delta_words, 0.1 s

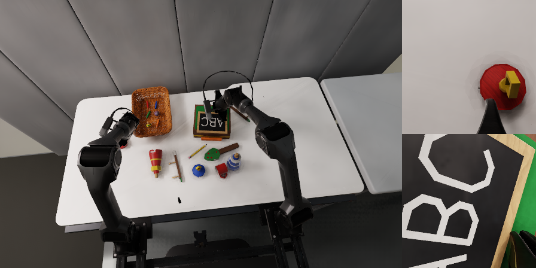R 54 896 604, -31 90 32, -22 -39 90, 3. L -376 899 455, -48 86 13, 26 0 97, 39. Camera 982, -1 88 47, 100 1 0

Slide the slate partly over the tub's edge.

R left 3 down 3 near 15 tipnear 1 open 1 L right 0
